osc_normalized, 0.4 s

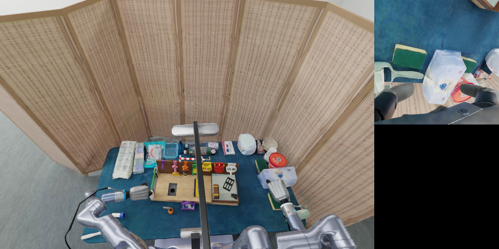R 309 -471 246, 39 -18 -90, 88 37 30, 64, tips -15 87 132, -23 144 135, -28 81 85, -45 82 78, -63 85 73. L 378 286 155, 50 -7 -87, -11 -99 2, 28, tips -5 92 120, 14 121 147, 16 84 79, 34 90 74, 51 88 66. Camera -105 22 1252, 69 -2 -73, -5 -100 -2

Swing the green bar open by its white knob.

[0.000, 0.000, 0.000, 0.000, 0.000, 0.000, -0.32, 0.000, 0.000, 0.000, 0.000, 0.000, 0.000, 0.000, 0.000, 0.000, 0.000, 0.000, 0.000, 0.000, 0.000, 0.000, 0.008, -0.011, 0.004, 0.001, -0.020, -0.007, 0.33, 0.000, 0.000, 0.000, 0.000, 0.000, 0.000, 0.000, 0.000, 0.000, 0.000, 0.000, 0.000, 0.000, 0.000, 0.000]
